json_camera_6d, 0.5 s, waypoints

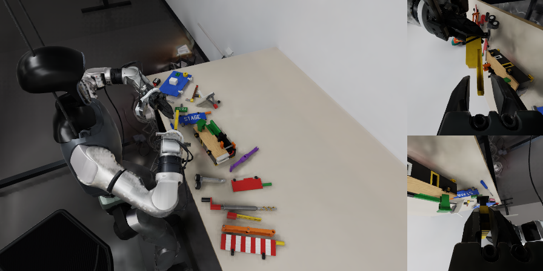R -99 2 868, -6 -10 99, -100 -7 -6, 10. L -119 -75 901, 70 68 -21, -9 38 92, 27. Camera 792, 0 -64 -77
{"right": {"position": [-0.099, 0.002, 0.868], "rotation": [-0.074, 0.993, 0.096, -0.996, -0.068, -0.064], "gripper": 0.010}, "left": {"position": [-0.119, -0.075, 0.901], "rotation": [-0.709, 0.625, -0.326, -0.089, 0.380, 0.921], "gripper": 0.027}}

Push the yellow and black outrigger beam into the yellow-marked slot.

{"right": {"position": [-0.099, 0.003, 0.867], "rotation": [-0.072, 0.992, 0.099, -0.996, -0.066, -0.063], "gripper": 0.000}, "left": {"position": [-0.130, -0.088, 0.904], "rotation": [-0.700, 0.631, -0.334, -0.084, 0.392, 0.916], "gripper": 0.027}}
